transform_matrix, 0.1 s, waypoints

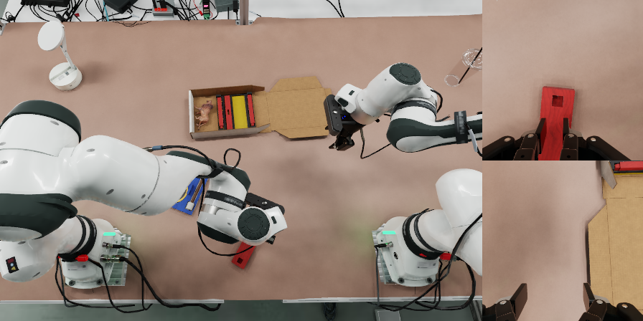R 320 -284 138, -2 25 -97, 100 7 0, 70. L 7 -17 61, 3 -4 -100, -41 -91 2, 24. Camera -91 14 1037, 34 1 -94, 0 -100 -1
right matrix: -0.070 0.997 -0.023 0.320 0.965 0.073 0.253 -0.284 0.254 -0.004 -0.967 0.138; gripper: 0.070
left matrix: 0.913 -0.408 0.028 0.007 -0.406 -0.913 -0.037 -0.017 0.041 0.022 -0.999 0.061; gripper: 0.024

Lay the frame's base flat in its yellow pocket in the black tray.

right matrix: -0.070 0.997 -0.028 0.320 0.962 0.075 0.261 -0.284 0.263 -0.009 -0.965 0.138
left matrix: 0.898 -0.440 0.025 -0.014 -0.440 -0.898 -0.010 -0.006 0.027 -0.002 -1.000 0.069; gripper: 0.023
